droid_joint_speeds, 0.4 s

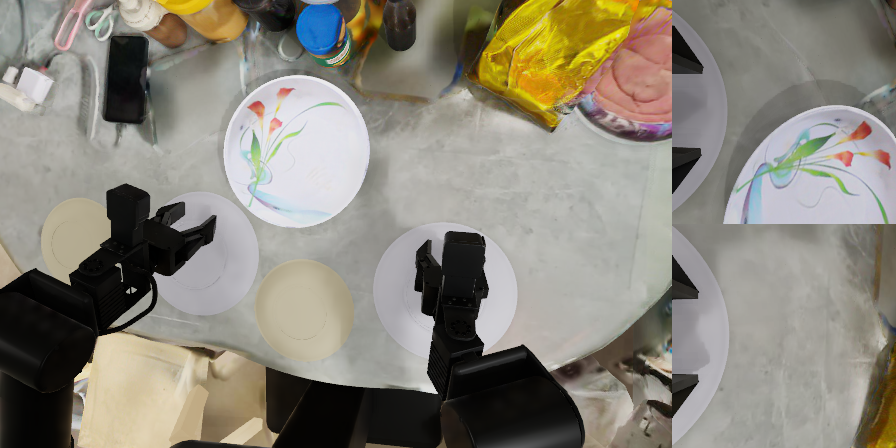R joints 42 -17 -2 -134 -37 55 -26, 236 -255 37, 51 -4 -86, -8 -100 0, 57. L joints 24 18 -12 -136 11 77 0, 294 171 58, 46 -18 -87, -37 -93 0, 57. Camera 303 -205 712, -3 19 -98, -1 -98 -19

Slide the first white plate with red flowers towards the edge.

[0.00, 0.00, 0.00, 0.00, 0.00, 0.01, 0.00, 0.48, 0.02, 0.01, -0.01, 0.04, 0.00, -0.06, 0.00, 0.47]
